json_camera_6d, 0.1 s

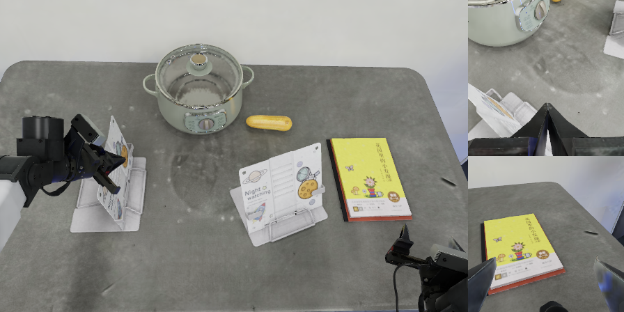R 386 160 705, 25 -59 77, 96 27 -10, 88. L -241 10 752, 47 -6 88, 69 64 -33, 0. Camera 847, 5 -52 -85
{"right": {"position": [0.386, 0.160, 0.705], "rotation": [0.149, -0.760, -0.632, 0.958, 0.270, -0.099], "gripper": 0.088}, "left": {"position": [-0.241, 0.010, 0.752], "rotation": [0.549, -0.764, -0.339, 0.693, 0.642, -0.327], "gripper": 0.000}}

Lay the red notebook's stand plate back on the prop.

{"right": {"position": [0.386, 0.160, 0.705], "rotation": [0.149, -0.760, -0.632, 0.958, 0.270, -0.099], "gripper": 0.087}, "left": {"position": [-0.252, 0.015, 0.755], "rotation": [0.532, -0.777, -0.336, 0.693, 0.628, -0.354], "gripper": 0.000}}
